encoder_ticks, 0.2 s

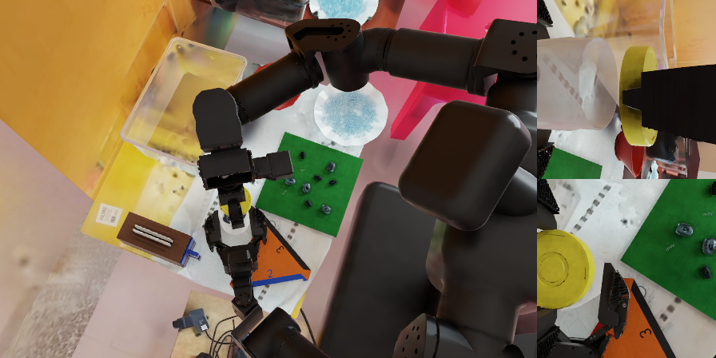R joints -73 -7 79 -57 39 -71 72, 431 13 132, -1 0 -100, -50 86 1, 73. L joints -13 22 -38 -62 18 -23 -37, 442 7 40, 45 -87 -21, -89 -46 0, 71. Camera 252 300 1317, 10 -29 -95, -95 -32 0
1214,1965,2945,1400,2493,1245,2868,73,1902,2303,1621,1340,2255,1787,1623,71

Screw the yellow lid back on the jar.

1211,1980,2949,1416,2520,1242,2841,32,1902,2303,1621,1340,2255,1787,1623,29
